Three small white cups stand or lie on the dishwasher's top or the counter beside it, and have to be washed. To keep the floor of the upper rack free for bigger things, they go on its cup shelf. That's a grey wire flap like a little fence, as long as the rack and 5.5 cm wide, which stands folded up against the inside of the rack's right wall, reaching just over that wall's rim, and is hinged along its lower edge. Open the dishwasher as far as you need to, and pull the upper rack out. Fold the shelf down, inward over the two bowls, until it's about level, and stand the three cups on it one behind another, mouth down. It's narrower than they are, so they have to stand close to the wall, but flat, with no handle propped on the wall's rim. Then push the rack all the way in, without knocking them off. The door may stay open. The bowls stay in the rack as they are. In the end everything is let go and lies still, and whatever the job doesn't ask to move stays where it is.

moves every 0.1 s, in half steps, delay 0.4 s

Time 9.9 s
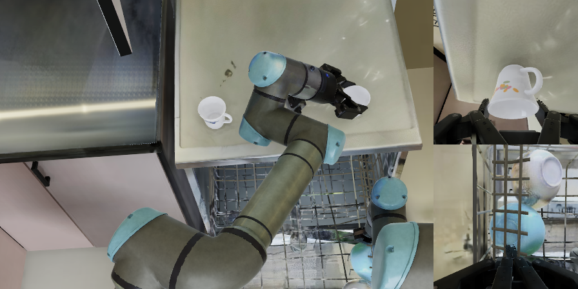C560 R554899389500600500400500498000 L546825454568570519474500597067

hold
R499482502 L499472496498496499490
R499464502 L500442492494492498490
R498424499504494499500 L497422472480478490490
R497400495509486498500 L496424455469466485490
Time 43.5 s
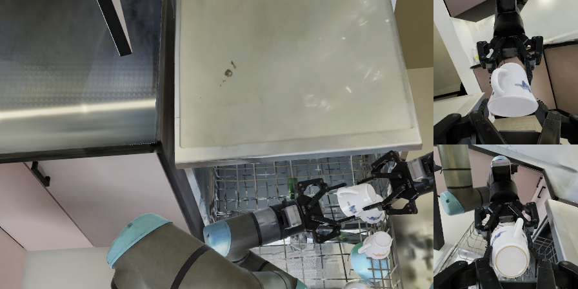C560 R539820389417556496480477595052 L534827389594516531525532409071

R530564461495510465490 L389488475528498525500
R542588445494514453490 L385490480547496540500
R557616429493520436490 L377490487562498555500
R562624426492522431490 L377490487565498558500
R564630420491522429490 L375492488564504561500
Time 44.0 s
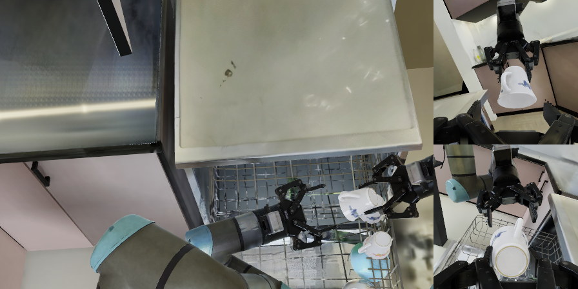C560 R541825386422563497480480596052 L520824384593518533524539411087

R564630420491522429490 L377494488563508565500
R554624434492518438490 L375492488558514568500
R541622449494516448490 L377492487555518571500
R522576475495508472490 L375492486549524572500
R508534488497504489490 L375492486546528573500
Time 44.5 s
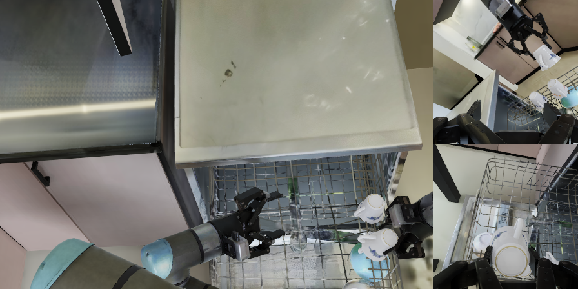C560 R554850371459591501488494599051 L495822382582536545499579438087

L373492485542532572500
L375492486538536573500
L375492486532542571500
L376492484530546573500
L375490486524552571500
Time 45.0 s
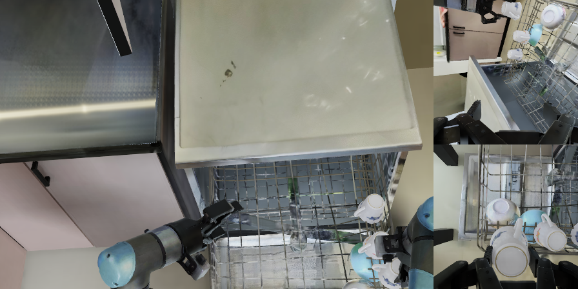C560 R560869362487599499495500600051 L467820379564557552446581478087

L375490486520554570500
L377488487515558564500
L380492485514560562500
L408494489507548548500
L434496492505532535500
